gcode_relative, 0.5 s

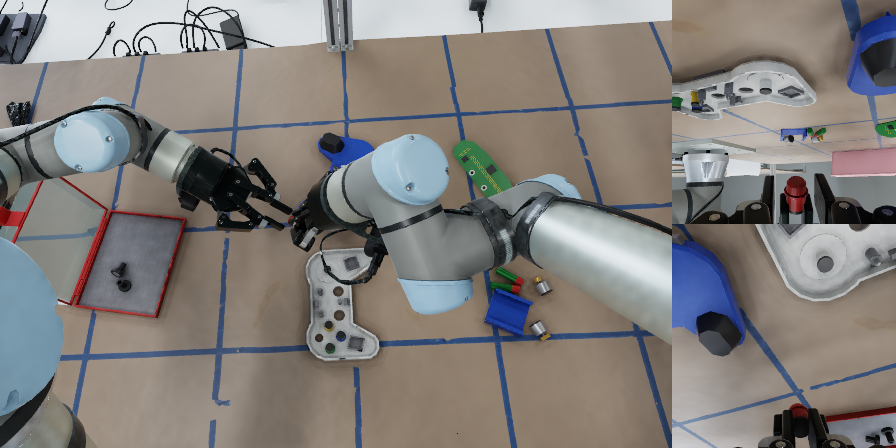R 494 78 145, 23 51 -83, -91 42 1, 13. L 507 109 130, -37 -82 -43, 91 -42 0, 30. Camera 171 -12 823, 42 4 -91, -3 -100 -6

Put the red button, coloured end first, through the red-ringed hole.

T1 G91 G1 X0.0 Y0.0 Z0.0 A0.0 B0.0 C0.0 S0.4
T2 G91 G1 X3.3 Y7.9 Z17.3 A0.0 B0.0 C0.0 S29.6
